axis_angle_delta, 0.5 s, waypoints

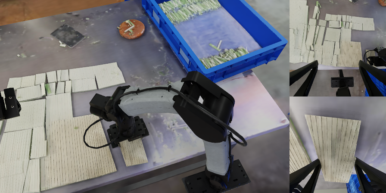R 213 -19 32, -4 -4 -100, 4 -100 4, 79. L 271 289 306, 44 -3 -90, -2 -100 2, 98. Camera -109 31 813, 52 -17 -84, -31 -95 0

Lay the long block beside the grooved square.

right position: 0.7 1.0 0.8; rotation: 0.65 -0.75 0.10 2.7; gripper: 7.2
left position: 0.0 0.0 0.0
